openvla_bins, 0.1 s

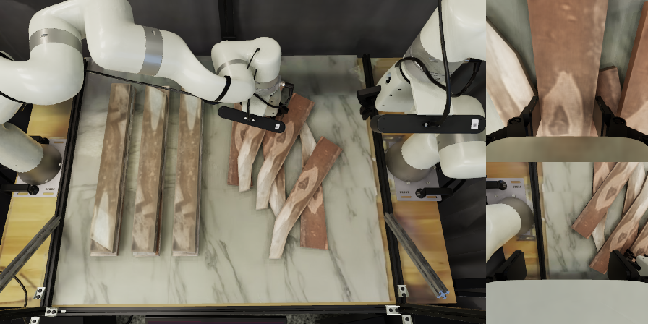R 302 -100 732, 0 34 94, -100 -1 0, 88. L 54 -139 1042, 2 36 93, 95 28 -13, 61. Camera 954, -1 -34 -94

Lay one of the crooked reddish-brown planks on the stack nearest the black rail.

128 128 128 128 128 128 254 128 128 128 128 128 128 150
